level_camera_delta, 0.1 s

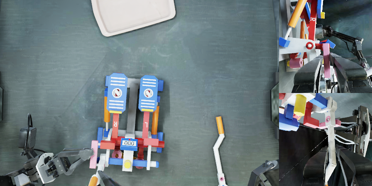R -80 691 -164, -45 58 68, -76 15 -63, 11. L -107 749 -117, 91 0 42, 2 -100 -3, 11. Camera 871, 2 100 3, 100 -2 0

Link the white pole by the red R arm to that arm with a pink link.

R499500502500500500489 L506499497500500500489
